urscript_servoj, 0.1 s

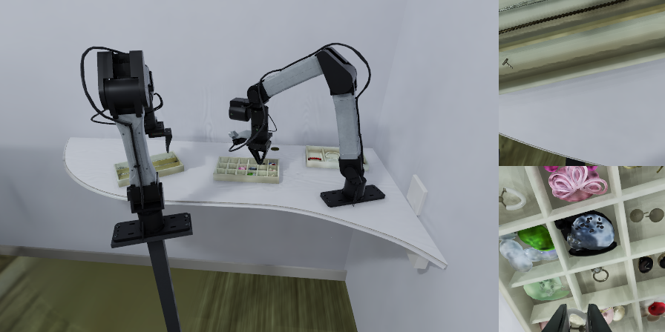R joints 52 105 76 -62 1 -5, 203 -56 63, -1 -3 -100, 84 -55 1, 12. L joints -1 86 67 -69 0 -3, 262 304 115, 3 0 -100, 4 -100 0, 97. Camera -669 202 561, 84 -21 -50, -24 -97 0
servoj([0.8991, 1.8259, 1.3211, -1.0887, 0.0126, -0.0902]) # right
rq_move(223) # right
servoj([-0.0201, 1.5086, 1.1747, -1.2074, 0.0018, -0.0570]) # left
rq_move(3) # left

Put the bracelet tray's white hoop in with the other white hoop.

servoj([0.9841, 1.9954, 1.5451, -1.1244, 0.0075, -0.2060]) # right
rq_move(237) # right
servoj([0.0069, 1.4918, 1.1775, -1.1836, 0.0042, -0.0046]) # left
rq_move(0) # left
